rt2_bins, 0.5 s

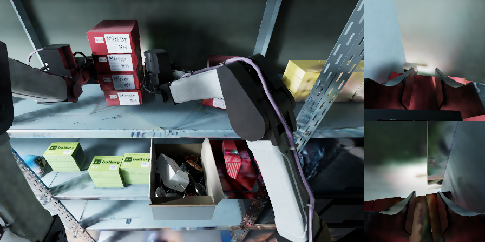R 555 99 59, 99 7 -14, -14 2 -99, 40. L 548 281 79, 99 8 -11, 11 2 99, 39. Camera -94 -2 338, 78 -2 -63, -2 -100 1

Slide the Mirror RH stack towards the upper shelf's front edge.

0 128 128 128 128 128 128 141 128 129 127 128 128 128 142
